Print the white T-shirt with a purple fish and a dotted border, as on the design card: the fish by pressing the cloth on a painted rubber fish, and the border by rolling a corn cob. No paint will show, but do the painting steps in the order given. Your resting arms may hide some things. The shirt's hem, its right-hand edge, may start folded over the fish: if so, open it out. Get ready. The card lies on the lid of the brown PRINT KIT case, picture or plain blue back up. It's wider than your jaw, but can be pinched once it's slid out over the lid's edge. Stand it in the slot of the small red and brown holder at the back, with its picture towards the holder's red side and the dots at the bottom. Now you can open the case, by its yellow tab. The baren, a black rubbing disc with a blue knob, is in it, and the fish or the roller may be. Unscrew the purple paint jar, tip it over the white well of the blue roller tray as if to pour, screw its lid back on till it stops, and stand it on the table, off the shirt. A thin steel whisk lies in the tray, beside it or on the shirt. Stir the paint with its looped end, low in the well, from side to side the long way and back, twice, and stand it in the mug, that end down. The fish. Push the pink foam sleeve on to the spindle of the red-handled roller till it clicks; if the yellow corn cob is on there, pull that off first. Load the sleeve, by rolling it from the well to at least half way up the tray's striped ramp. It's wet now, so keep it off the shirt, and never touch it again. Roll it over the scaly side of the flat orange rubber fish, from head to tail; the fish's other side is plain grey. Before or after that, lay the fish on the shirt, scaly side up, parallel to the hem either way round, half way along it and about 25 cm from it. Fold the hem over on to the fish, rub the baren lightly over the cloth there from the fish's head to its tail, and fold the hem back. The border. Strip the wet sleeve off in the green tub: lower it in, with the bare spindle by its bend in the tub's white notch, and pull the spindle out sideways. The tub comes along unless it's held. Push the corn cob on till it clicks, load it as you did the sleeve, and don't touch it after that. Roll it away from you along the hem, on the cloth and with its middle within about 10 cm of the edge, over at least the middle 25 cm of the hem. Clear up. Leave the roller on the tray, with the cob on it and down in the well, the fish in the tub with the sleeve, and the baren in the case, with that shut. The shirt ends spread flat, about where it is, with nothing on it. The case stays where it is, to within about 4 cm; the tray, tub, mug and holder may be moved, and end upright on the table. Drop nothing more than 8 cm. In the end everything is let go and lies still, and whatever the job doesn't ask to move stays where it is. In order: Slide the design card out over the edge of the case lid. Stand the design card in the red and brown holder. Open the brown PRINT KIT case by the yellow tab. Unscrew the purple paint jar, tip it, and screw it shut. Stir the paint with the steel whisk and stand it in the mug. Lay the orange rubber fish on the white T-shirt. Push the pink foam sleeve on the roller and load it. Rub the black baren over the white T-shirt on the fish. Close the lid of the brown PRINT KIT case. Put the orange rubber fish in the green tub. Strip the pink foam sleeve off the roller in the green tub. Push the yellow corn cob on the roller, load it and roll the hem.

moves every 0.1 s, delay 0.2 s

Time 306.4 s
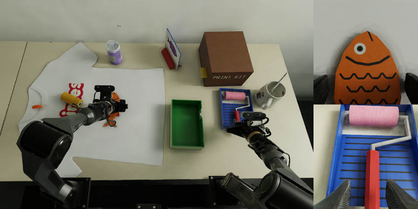C567 R597701320501573568600501497043 L457716344501587549600500498090

R503495505
R501497503
R500498502
hold
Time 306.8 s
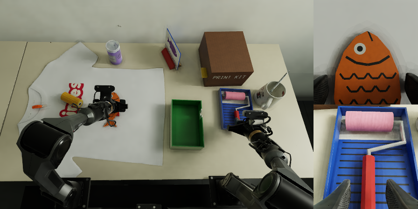C567 R598700321503572569600501495043 L457716344501587549600500498090

L500500500500500500466
L500500500500500500466
L500500500500500500480
L500500500500500500485
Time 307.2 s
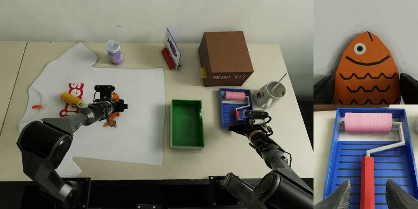C567 R598700321503572570600501495043 L457716344501587549600500498072

L500500500500500500486
L500500500500500500486
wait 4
L501486499
L502473499
L513457496
L522447493501500500490
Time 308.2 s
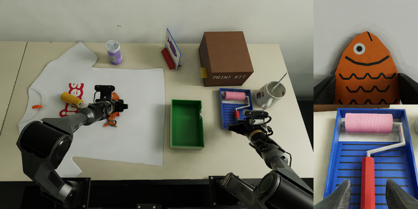C567 R598700321503572570600501495043 L457714344502587549600499497072

L539449487502502500490
L550455484502503499490
L551467483502503499490
L547477484502501499490
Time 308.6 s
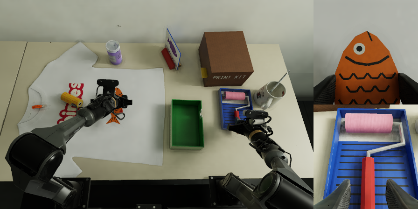C567 R598700321503572570600501495043 L467699342501586551600501496072

L543482485
L528488490
L527493491501501501490
L531496490502502501490
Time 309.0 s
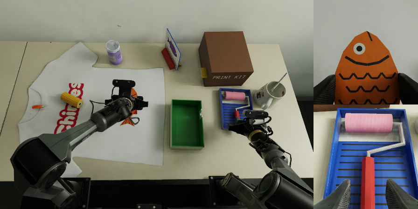C567 R598700321503572570600501495043 L483692338504585553600499494072

L539495488502502501490
L530495491
L529496491502501501490
L532498490
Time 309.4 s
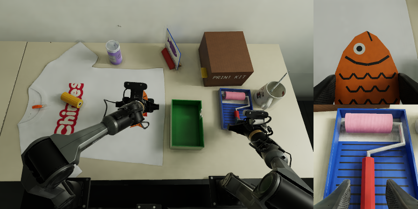C567 R598700321503572570600501495043 L494691335505584554600499492072

L538498489502501501490
L529498490
L529497491502502501490
L532497490
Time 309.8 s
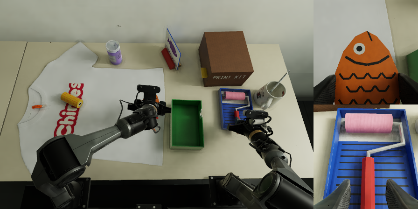C567 R598700321503572570600501495043 L506691333506583556600499490072

L538497489502502501490
L528497490
L528497490502501501490
L532497490
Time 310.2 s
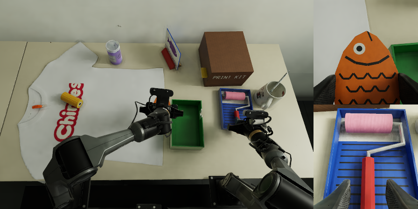C567 R598700321503572570600501495043 L517691330507582557599499488072

L538497488502501501490
L528497490
L528497490502501501490
L531498490
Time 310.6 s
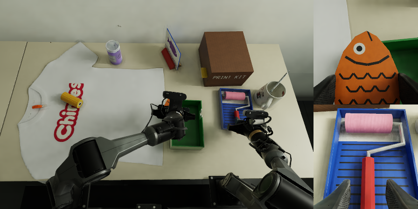C567 R598700321503572570600501495043 L528691328508581558599500486072

L538498488502501501490
L527498489
L518511490
L512521493
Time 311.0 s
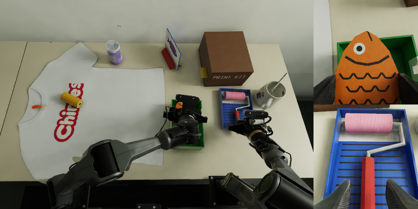C567 R598700321503572570600501495043 L539692325509580560599500486072

L509522495
L506521496
L505516497
L504513498
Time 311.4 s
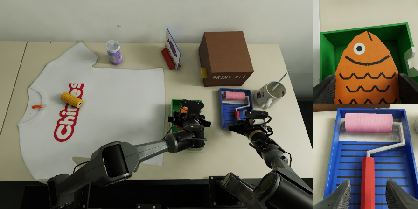C567 R598700321503572570600501495043 L541700324506581559599503487072

L502511498
L501511498
L501509497
L501508497
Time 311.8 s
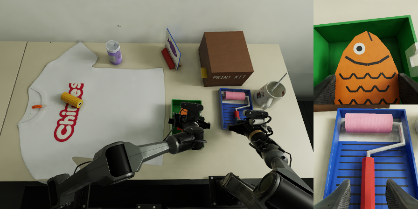C567 R598700321503572570600501495043 L542704324507580559599501487072

L500508497
L500508497
L500508497
L501506497
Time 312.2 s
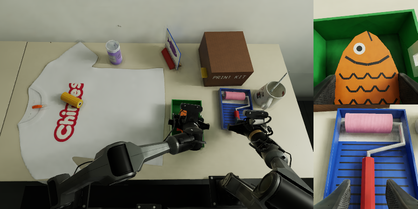C567 R598700321503572570600501495043 L542707324507580559599501487072

L501503497
L500500497
L500499497
L500499497
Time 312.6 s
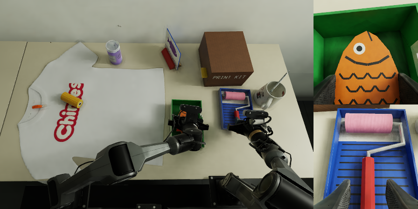C567 R598700321503572570600501495043 L542709324507580559599501487072

L501498498
L501497499
L501497500
L500497500
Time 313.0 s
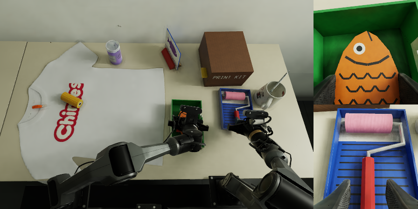C567 R598700321503572570600501495043 L542709323507580560599502486072

L500497500
L500498500
L500498500
hold
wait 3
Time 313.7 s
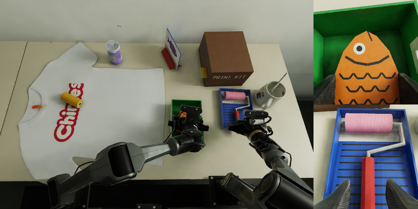C567 R598700321503572570600501495043 L542709323507580560599502486072

hold
R501510509 L500500500500501500514
R501520518501500501500 L500500500500500500509
R502525522 L501500500500500500505
R503523522
R503520520 L500487500
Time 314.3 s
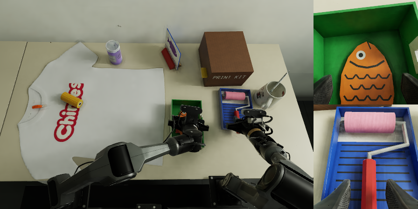C567 R598705325502572570600503495043 L542708323507580560599502486081

R502519518 L500472500
R501513512 L497462504500503500500
R500506506 L492459506499505500500
R500502502 L491472508499512500500
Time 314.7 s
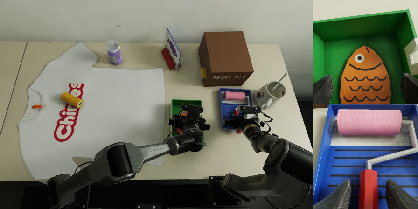C567 R599711331502572570600502495043 L542702324509579561599501484081

L489486510498518501500
L490499511498523502500
L492503510498525501500
L493502510499525500500
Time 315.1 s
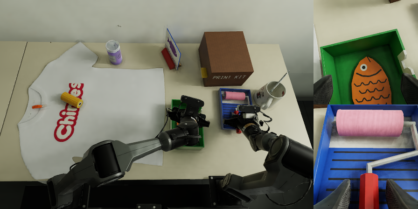C567 R599712331502571570600502495043 L539693327520580557593503463081

L493501511499525499500
L492501512499525499500
L492502512499525499500
L492502512499525499500
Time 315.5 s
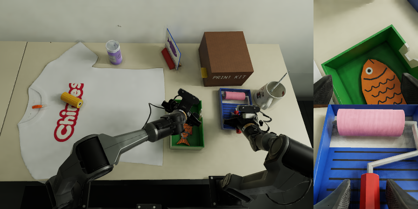C567 R599712332502571570600502495043 L537694330533580549580503441081

L492501511499525499500
L492501511499525499500
L493500512499524499500
L493500512499524499500
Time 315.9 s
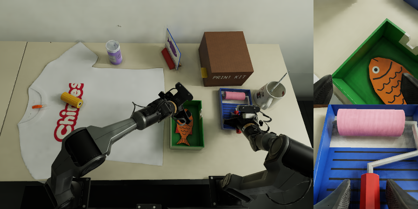C567 R599712332502571570600502495043 L533694333545581536560502420081

L492501511499525499500
L492503511498525499500
L492505510498525499500
L495505506497517499500
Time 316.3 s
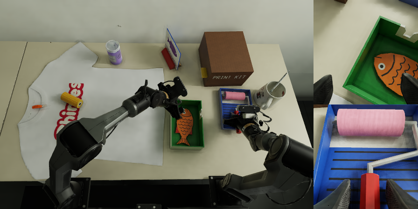C567 R599712332502571570600502495043 L530693337554581522535502406081

L496505505497515499500
L497504505497513499500
L497504505498515500500
L497503504497511499500
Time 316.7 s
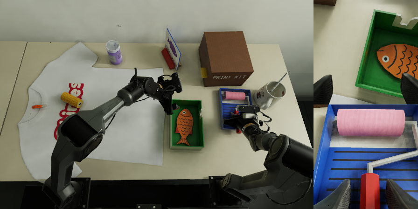C567 R599712332502571570600502495043 L528694339557581511516502401081

L496503504497510499500
L497504504497511499500
L496504505497513499500
L497503503497509499500
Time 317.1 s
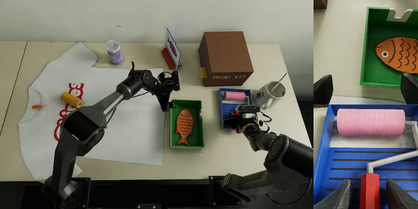C567 R599712332502571570600502495043 L526694342558581502501502400081

L499503500497504499500
L501503499497501498500
L502503500497500498500
L502503499497500498500
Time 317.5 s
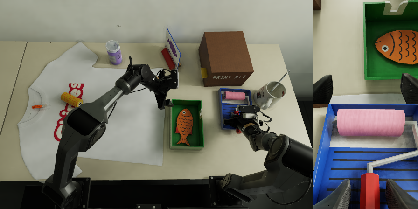C567 R599712332502571570600502495043 L525694342558582498495501400081

L502503499497500498500
L502502499
hold
hold
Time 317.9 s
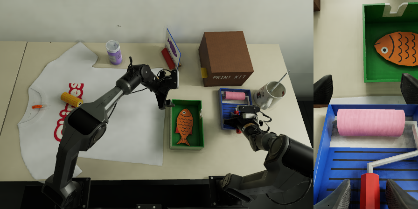C567 R599712332502571570600502495043 L526695342559581497495500400081

hold
R500500500501500500464 L500500500500500500460
R500500500501500500464 L500500500500500500460
R500500500500500500478 L500500500500500500468
